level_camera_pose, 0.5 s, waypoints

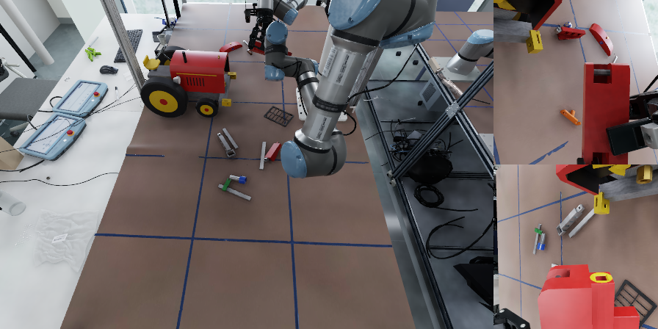R 81 700 1144, -2 71 -71, 3 71 71, 84. L 106 689 1098, 0 71 71, 29 -68 68, 8. Camera 1009, 0 83 56, 100 0 0
R520675536498571429503571571084 L526672524500571571529432568008

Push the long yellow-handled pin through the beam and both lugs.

R527668556497576435517564575083 L526674525500572569525433570000
